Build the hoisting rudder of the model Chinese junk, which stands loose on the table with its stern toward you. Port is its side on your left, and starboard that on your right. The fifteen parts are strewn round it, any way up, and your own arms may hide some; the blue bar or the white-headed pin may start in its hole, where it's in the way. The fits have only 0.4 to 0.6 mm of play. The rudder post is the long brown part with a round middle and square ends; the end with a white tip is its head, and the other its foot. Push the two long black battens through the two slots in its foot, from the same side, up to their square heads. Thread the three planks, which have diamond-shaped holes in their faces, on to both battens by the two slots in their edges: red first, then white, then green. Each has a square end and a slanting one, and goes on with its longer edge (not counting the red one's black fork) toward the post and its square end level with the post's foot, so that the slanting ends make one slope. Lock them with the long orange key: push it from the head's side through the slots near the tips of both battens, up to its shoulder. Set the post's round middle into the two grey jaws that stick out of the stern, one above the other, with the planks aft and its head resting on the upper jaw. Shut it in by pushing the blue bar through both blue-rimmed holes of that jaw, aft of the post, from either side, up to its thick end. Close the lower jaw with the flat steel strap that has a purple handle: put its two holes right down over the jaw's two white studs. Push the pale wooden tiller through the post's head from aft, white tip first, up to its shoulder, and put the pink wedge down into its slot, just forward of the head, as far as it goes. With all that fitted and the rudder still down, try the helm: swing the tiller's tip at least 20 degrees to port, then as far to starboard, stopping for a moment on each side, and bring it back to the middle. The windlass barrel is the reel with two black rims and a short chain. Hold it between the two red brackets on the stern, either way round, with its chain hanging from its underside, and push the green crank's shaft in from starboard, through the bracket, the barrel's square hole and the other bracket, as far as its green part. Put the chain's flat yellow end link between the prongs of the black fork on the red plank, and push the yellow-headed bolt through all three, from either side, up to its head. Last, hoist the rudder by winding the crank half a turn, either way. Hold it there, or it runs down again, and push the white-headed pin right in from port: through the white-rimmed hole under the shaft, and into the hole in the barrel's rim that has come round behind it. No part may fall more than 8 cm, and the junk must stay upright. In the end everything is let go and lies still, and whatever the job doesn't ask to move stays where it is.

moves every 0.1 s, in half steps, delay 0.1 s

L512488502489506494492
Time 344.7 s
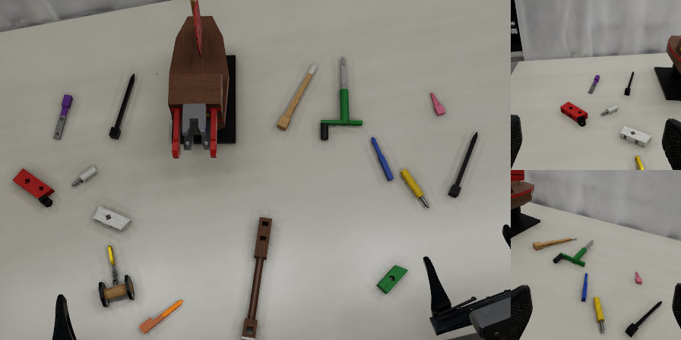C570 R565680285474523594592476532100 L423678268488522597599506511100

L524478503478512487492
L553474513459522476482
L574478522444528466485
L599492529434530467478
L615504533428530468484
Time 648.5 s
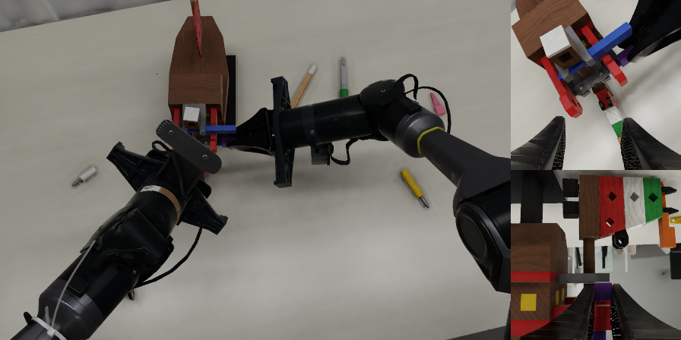C570 R490695329410544498502500400011 L472680315510577564580532449039

R502500500498502498490
hold
R504502501
R504502501
R504504501
R504504503
R506504503
R504504503
R504504501
R504502503
R504504503
R504502501
R504502503
R504502503
R504502501
R504502501
R504502503
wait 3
R502502500500500498514
R502502500500500498507
hold
R487490492
R485488492
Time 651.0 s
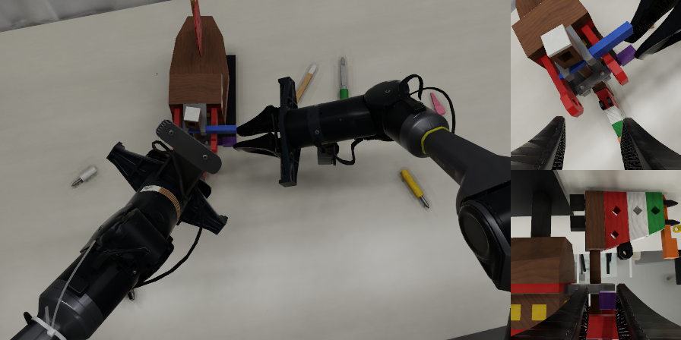C570 R492697331412547500500500400018 L472680315510577564580532449039

R487490492
R487490492
R499484494 L505490493501502490500
R507478495499498504500 L508478485505506480500
R530476490502492500500 L507490475509506463500
R550474485505484493500 L506506467515504448500
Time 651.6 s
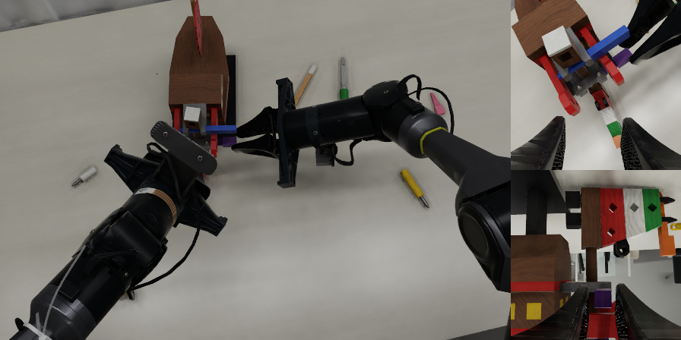C570 R492696330411546498501499400018 L473678313518574564582525448039

R550506470514466474500 L487514476521494448500
R542536459520452458500 L467506492526484453500
R533556464527444447504 L463500507525480467500
R532568472530442441500 L468496516521482479500
R536574489530444439505 L482494512514490488500
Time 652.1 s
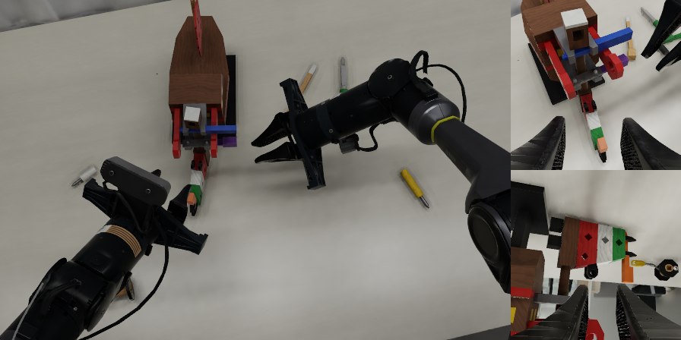C570 R500700325430569483533510406021 L468682310532558575591505458039

R542576504532448438500 L491496507510496497500
R543566524537452436500 L496498503506498501500
R545556538541454437500
R545542558547458436500
R543530572549460438500
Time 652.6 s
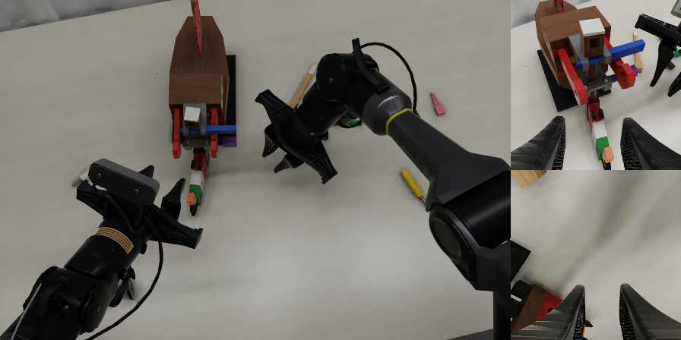C570 R506712330471595488568511427024 L467681311531555577592504461039

R537514588553464438500
R533502597557466439500
R527492598556472445500
R522488596553476451500
R516498579539482463500
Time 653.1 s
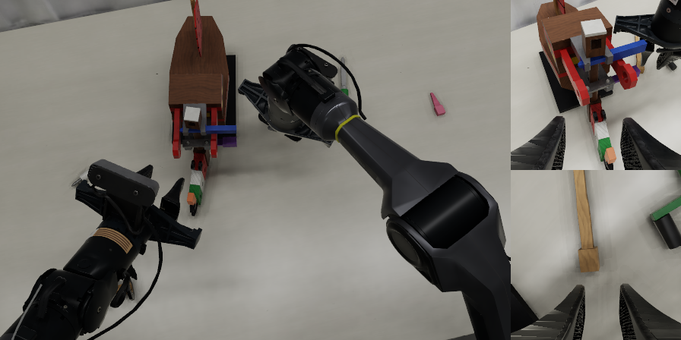C570 R510713347509597522586503450024 L467681311531555578592505461039

R514508562528488473500
R509510538516494486500
R505504521509496493500
R500500512504498497500
R499498508
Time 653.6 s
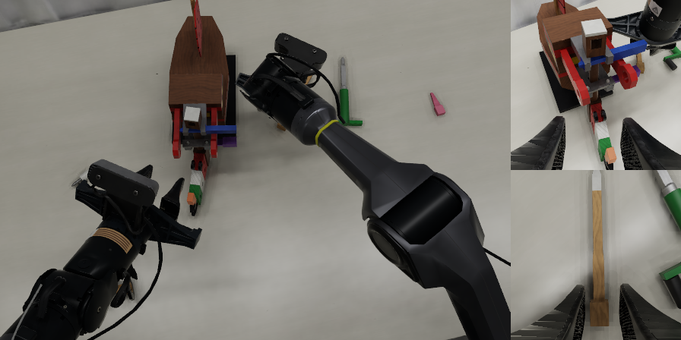C570 R512715353518593532589499454024 L467681311530555578592505461039

R501498508
R501500506
R501500504
hold
hold
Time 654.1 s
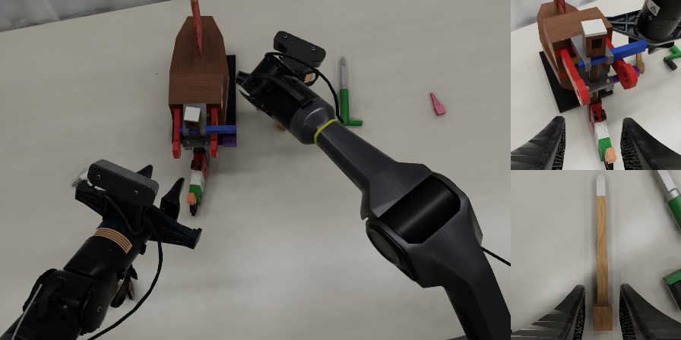C570 R512715354519592534589499454024 L467681311530555578592505461039

hold
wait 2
R503512504
R505524509
R505530511
R506530513
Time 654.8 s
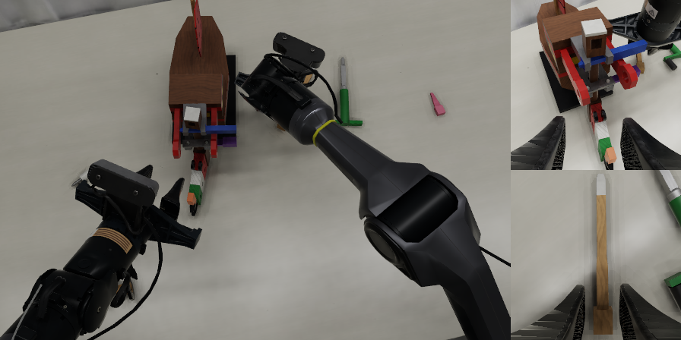C570 R512717354519592533589498455024 L467681311530555578592505461039

R508524513
R507514511
R507512511
R507512511
R507516511
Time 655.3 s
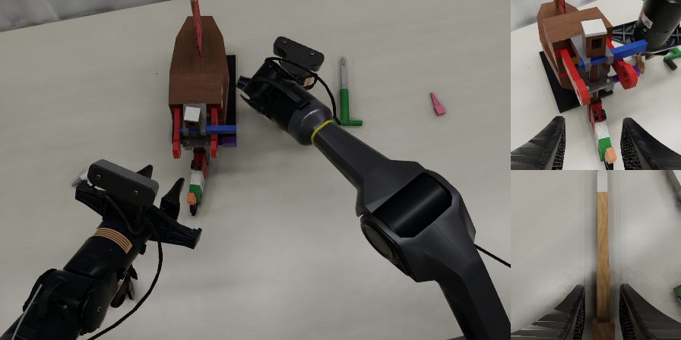C570 R513721356519592533589497455024 L467681311530555578592505461039

R506516513
R507512511
R505506509
R503502508
R503500506
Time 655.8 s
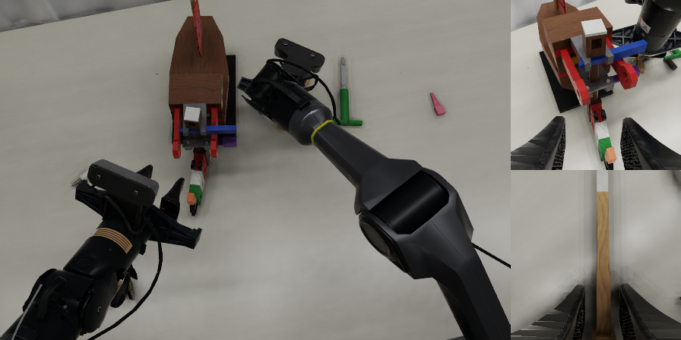C570 R513723356519592533589497455024 L467681311530555578592505461039

R503500506
R503500506
R503500504
hold
hold
hold
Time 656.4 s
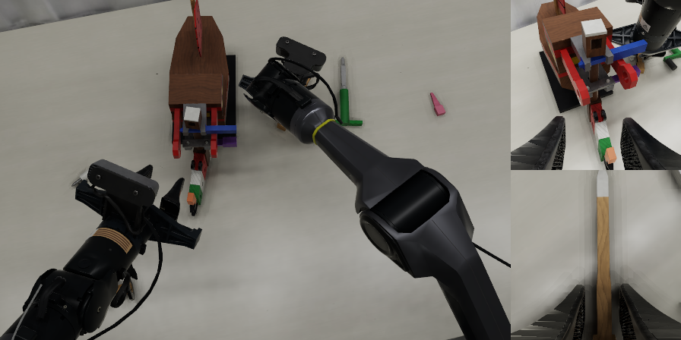C570 R514723357519592534589498455024 L467681311530555578592505461039

hold
R500500498500500500477
R500500498500500500477
R500500498500500500491
R502500498500500500492
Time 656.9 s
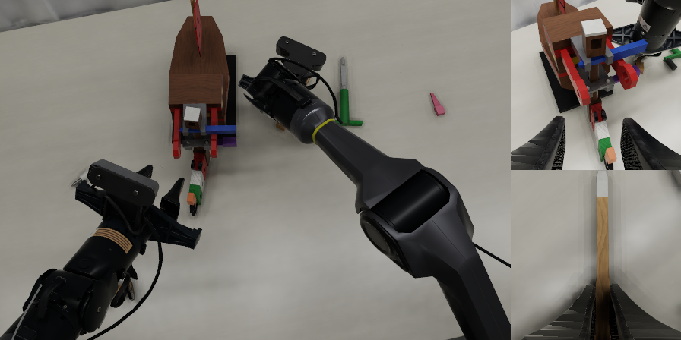C570 R514724358519592534589499454009 L467681311530555578592505461039

R502500498500500500492
R500500498500500500492
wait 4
R500490498 L506480497507510509500
R500478500 L511460493513520520500
R497450479495496509492 L520450485521536539500
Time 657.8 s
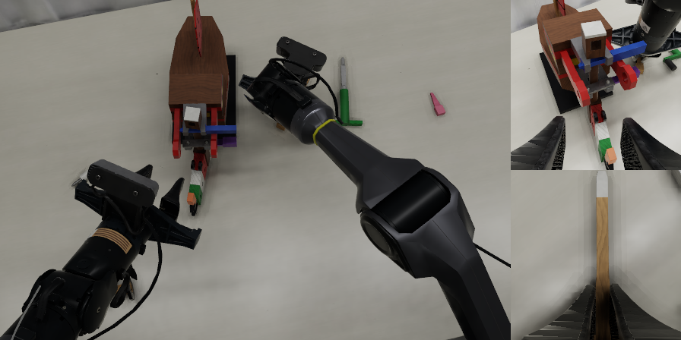C570 R514723357519592534589499454009 L467679311531554578591508458039

R493420459491492521492 L527448479527548554500
R482396441489486537492 L529452478530552564494
R471390434489484549492 L527458479529552566494
R458390434495482554492 L525460481531552567494
R452390433499480556492 L522462483533550567500
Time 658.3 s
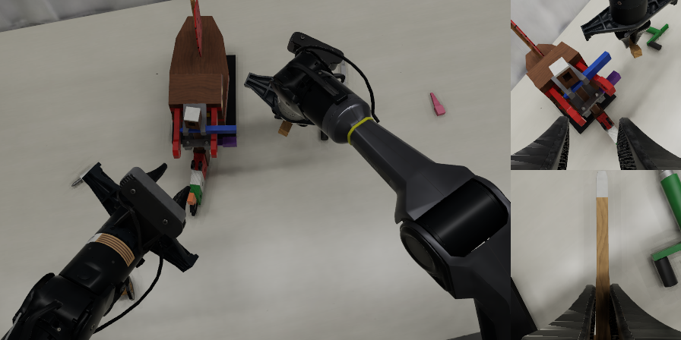C570 R512705346496596527590515460009 L472670307537553577560550437032

R448390435503480555492 L520464485535550569500
R446388434507480555492 L520464487535548569500
R446388436513480552492 L517464490535548567495
R446386436515478550492 L517466490537548568495
R448386437518478545492 L521466491537546568500
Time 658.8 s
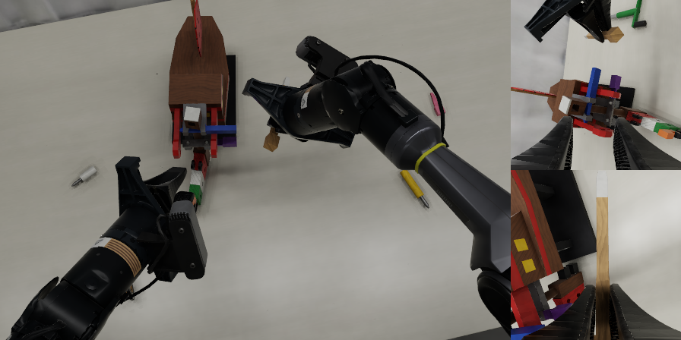C570 R504684331459587527584547473009 L476664304539552576505581441027

R446384436521478539492 L525466491535544567500
R447392441520480531492 L527464495537544568500
R449402445517482524492 L529464496537544570500
R459422456514486518492 L536466499534540565500
R468438466510488513492 L540470503530534561500
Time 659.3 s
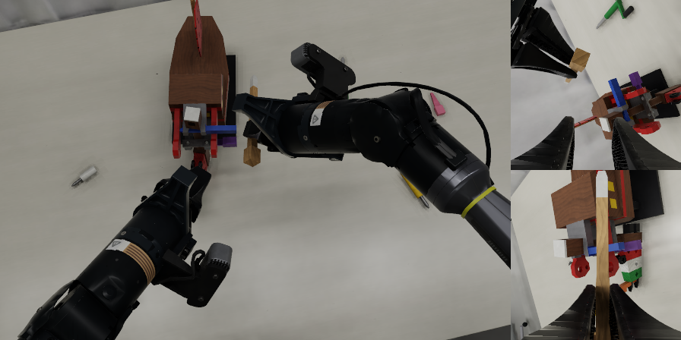C570 R495666319440575529576565489009 L483658302541551575452582470027

R478458481507492509492 L540480505524524548500
R485472492505496507492 L535484507519518537500
R488478496503496504492 L521490507511508522500
R490478497503496504492 L509494507505502511500
R490478499503498504492 L501498506501500506500
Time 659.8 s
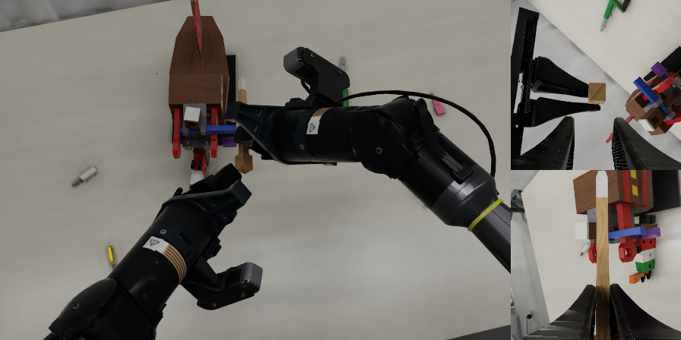C570 R494663317439574529575566492009 L489655302539551576432572487027

R490478499503498504492 L501498504
R492482499503498504492 L501498504
R494488497 L499498504
R496494497
R498496500
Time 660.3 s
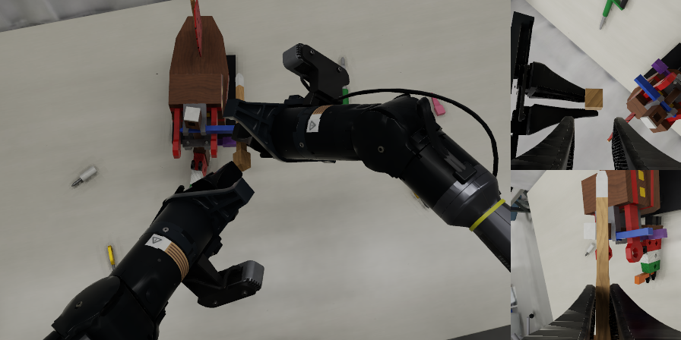C570 R493661317437572529574567493009 L489655302538552576431571487027

hold
hold
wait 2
L505506507
L512512516
L513514520
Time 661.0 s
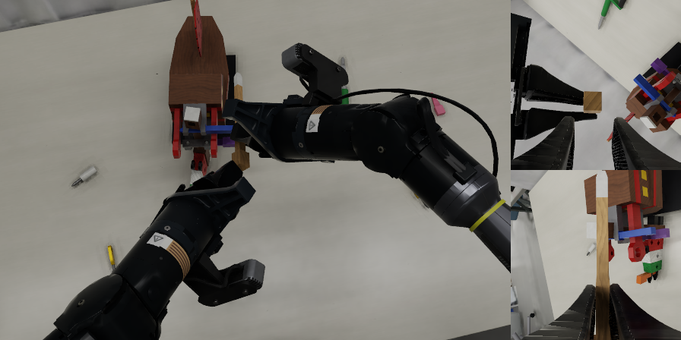C570 R493661317437572529574567493009 L490657303538553576430570486027

L513508520
L512504520
L506500515504500497500
L504498515
L504500515
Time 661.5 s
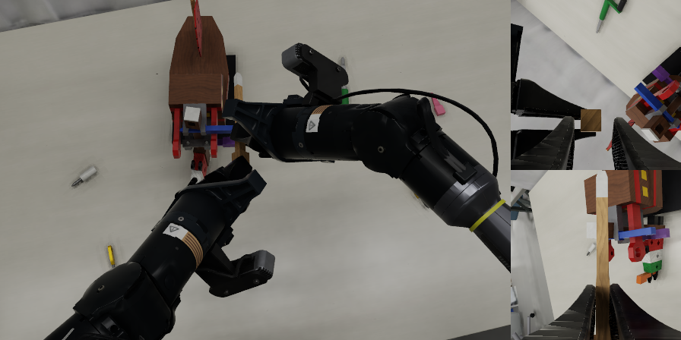C570 R493661317437572529574567493009 L492658306538553576430570486027

L506504517
L506502517
L504498513
L501494508
L501494504
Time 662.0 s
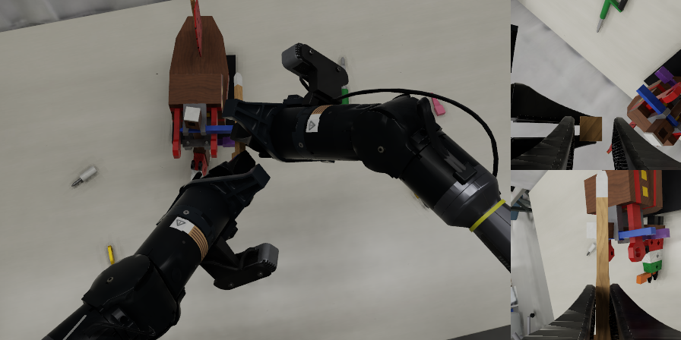C570 R493661317437572529574567493009 L493660308538553576430570486027

L499494504
L499494504
L499494504
L499496504
hold
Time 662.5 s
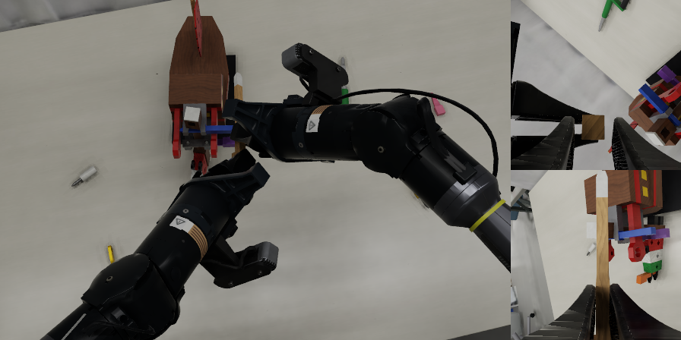C570 R493661317437572529574567493009 L493659308538552576430571487027

hold
hold
hold
hold
L500500498500500500480
L500500498500500500480
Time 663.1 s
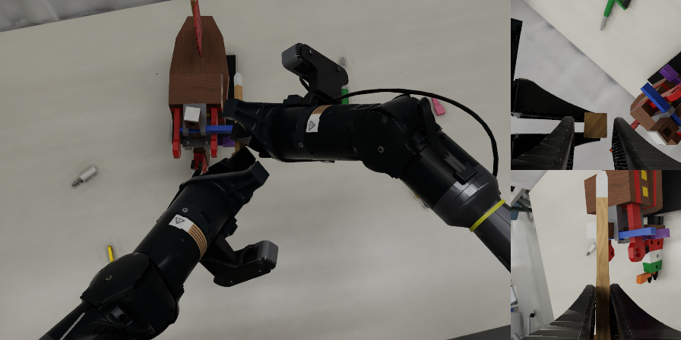C570 R493661317437572529574567493009 L493659308538552577431571487015

L500502498500500500492
L500500500500500500493
L500500498500500500493
L500500498500500500493
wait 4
R500502500500500500514
R500502500500500500508
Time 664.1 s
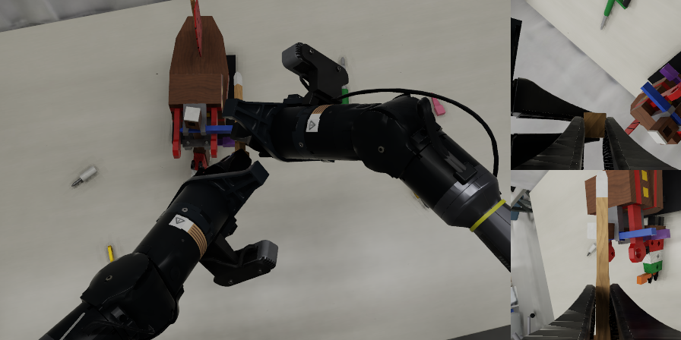C570 R493660317437572530573568494012 L493659309538551577431571487014

hold
hold
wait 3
R506494497
R515486494
R526476489
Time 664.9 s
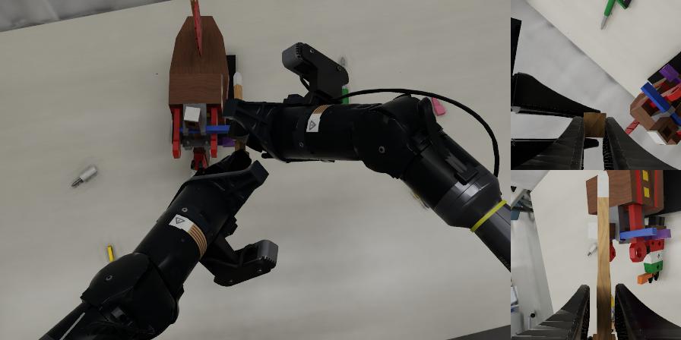C570 R494658317436571530573568494017 L493659309538551577431571487014

R534470484
R543472492513482494505 L486500484504504513490
R546474500526464487505 L472500470509506523490
R546480506539450483508 L448526449512512548490
R541482508543444483506 L432552436511516566490
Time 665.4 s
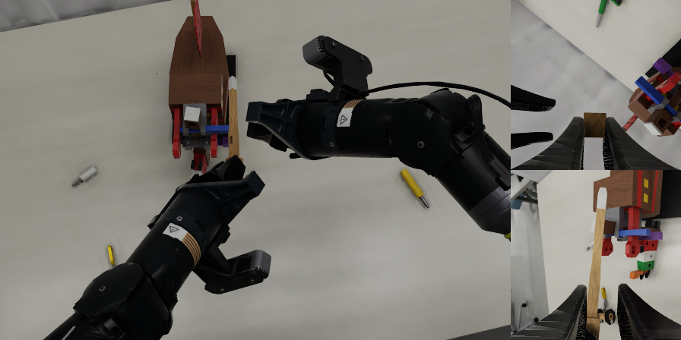C570 R501654316435571528576564513024 L489659304535552578423564492014

R537482511546444486509 L421570439514518578490
R533482510548444488507 L418572447515520583490
R529486512550444490508 L427568470518518577490
R526488514551444493506 L437564490519516569490
R520494513553446495505 L459554505513512550490
